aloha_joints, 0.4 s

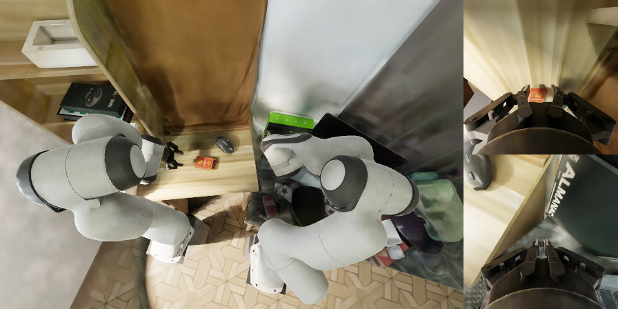R joints -40 27 48 -150 46 184 -137, 454 -159 15, 23 30 -93, 75 -67 -3, 12. L joints -5 -4 30 -166 -65 148 -64, 311 304 60, 26 -45 -86, 95 29 13, 49. Camera -3 -39 1055, 37 9 -92, 25 -97 1
[-0.088, -0.071, 0.529, -2.894, -1.138, 2.581, -1.118, 0.58, -0.701, 0.472, 0.845, -2.615, 0.802, 3.220, -2.392, 0.14]

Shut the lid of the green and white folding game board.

[0.279, -0.324, 0.732, -2.870, -0.611, 2.266, -1.111, 0.41, -0.760, 0.146, 1.174, -2.672, 1.079, 3.013, -2.242, 0.00]
